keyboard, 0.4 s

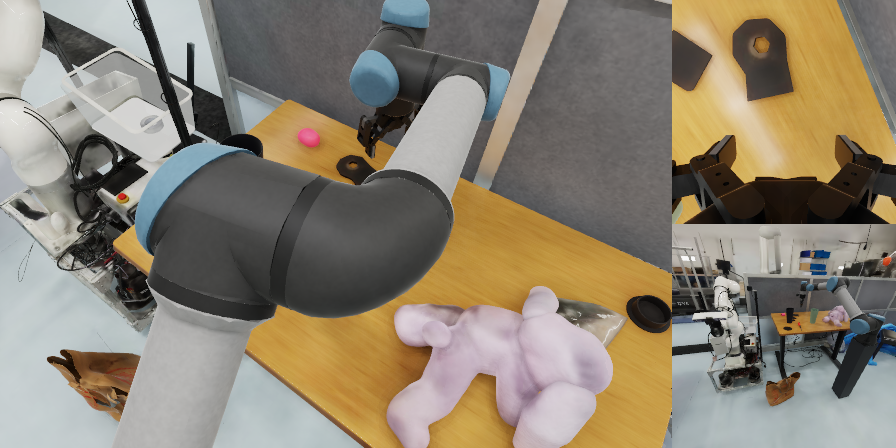R 111 629 682, 1 100 0, 89 -1 45, 85. Camera 760, 0 80 60, 100 1 0

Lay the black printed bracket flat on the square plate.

> a36 f49 w31 q9
